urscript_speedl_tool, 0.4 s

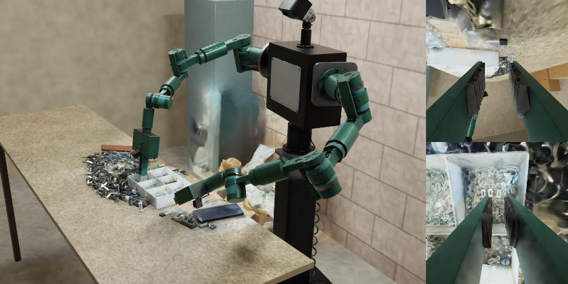R -287 796 1829, -13 98 -14, -55 5 83, 13. L -112 768 1529, -59 58 57, -71 -2 -71, 26. Camera 862, 0 34 94, 100 0 0

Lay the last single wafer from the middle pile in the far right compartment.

speedl(in_tool([0.001, 0.001, -0.032, 0.00, 0.00, 0.00]), a=5) # right
rq_move(211) # right
speedl(in_tool([0.000, 0.000, 0.000, 0.00, 0.00, 0.00]), a=5) # left
rq_move(171) # left
